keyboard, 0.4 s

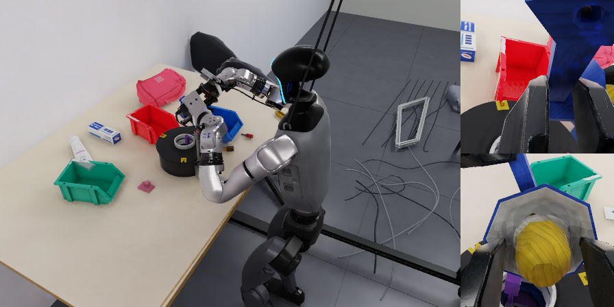R -120 665 1055, -71 26 -65, -70 -17 70, 42. L -139 640 994, -62 13 77, 72 -29 63, 14. Camera 881, 0 64 77, 100 0 0

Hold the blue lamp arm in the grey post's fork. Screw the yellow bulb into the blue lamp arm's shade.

R> d1 r3 w1 i28 q11 j25 x1 L> x14
